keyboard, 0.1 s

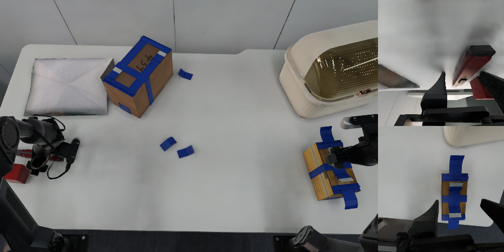R 445 688 238, -2 98 19, 99 -1 12, 98. L -464 830 291, -50 86 6, -11 0 -99, 76. Camera 845, 1 90 43, 100 -2 0

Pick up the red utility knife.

R> f7 s2 k1 L> a1 x41
